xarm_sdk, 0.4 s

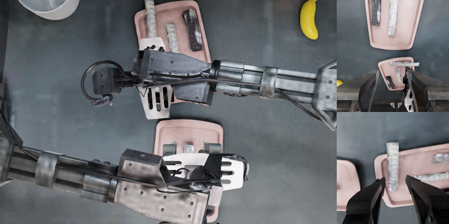R 90 31 55, 1 0 -100, 100 9 1, 30. L -38 -28 175, 27 2 -96, -1 100 1, 46. Camera -8 -11 854, 5 3 -100, 2 -100 -3
right.set_servo_cartesian([89.9, 30.8, 54.9, 179.5, -0.2, 95.2])
right.set_gripper_position(413)
left.set_servo_cartesian([-38.5, -28.1, 174.9, 179.2, 15.4, -179.4])
left.set_gripper_position(621)

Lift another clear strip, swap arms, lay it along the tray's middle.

right.set_servo_cartesian([89.1, 28.9, 46.7, 180.0, 0.7, 95.3])
right.set_gripper_position(401)
left.set_servo_cartesian([-38.1, -28.7, 175.6, 179.3, 15.5, -179.3])
